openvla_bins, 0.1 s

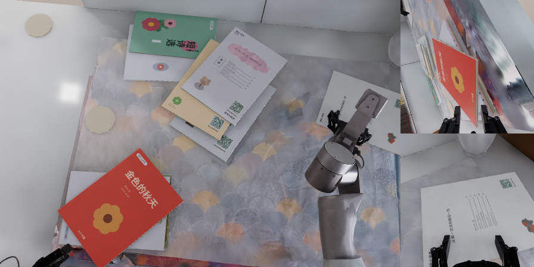R 373 -26 1008, 45 -37 81, 81 56 -20, 70. L -292 259 870, 59 -40 70, -41 60 69, 33. Camera 962, 0 -34 -94

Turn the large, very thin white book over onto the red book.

128 129 129 128 128 128 254 128 128 128 128 128 128 120
